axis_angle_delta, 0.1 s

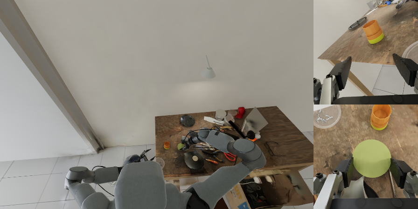R 460 -281 123, 17 43 -88, 93 -37 0, 55. L 469 -31 43, 58 -78 -22, -78 -46 -42, 69. Camera -97 -57 1250, 70 -4 -72, -9 -100 -3

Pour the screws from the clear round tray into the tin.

right rotation: -0.41 0.27 -0.87 0.1; gripper: 4.0
left position: -2.1 3.5 0.5; rotation: 0.27 -0.90 -0.34 16.2; gripper: 5.9
